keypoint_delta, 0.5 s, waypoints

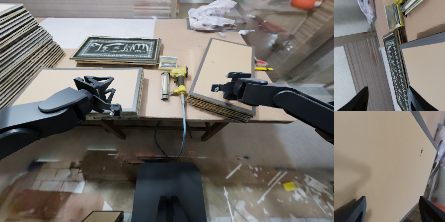R 275 349 351, 0 58 82, -1 -82 58, 59. L -195 273 266, 34 31 89, -22 94 -25, 45. Base. Camera 481, 0 86 51, 100 0 0

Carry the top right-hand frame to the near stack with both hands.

R501513495499498505500488506 L500500500498504500500495501 B500500500
